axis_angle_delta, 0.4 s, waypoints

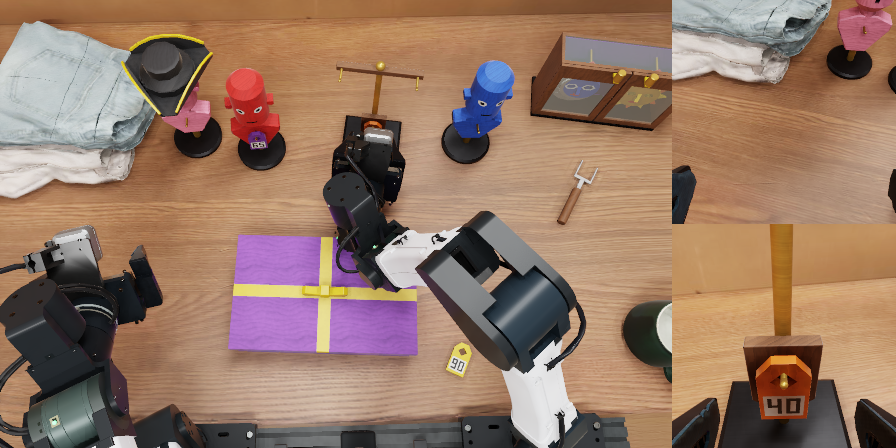R 453 -35 86, 95 -17 -25, -17 -98 -1, 63. L 233 321 201, 80 16 -58, 20 -98 1, 91. Camera 34 33 899, 33 -1 -94, -2 -100 0

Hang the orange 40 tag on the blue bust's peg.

right position: 1.6 -0.1 -0.5; rotation: -0.11 -0.41 0.90 1.6; gripper: 6.2
left position: 0.0 0.0 0.0; rotation: 0.37 -0.77 -0.53 0.1
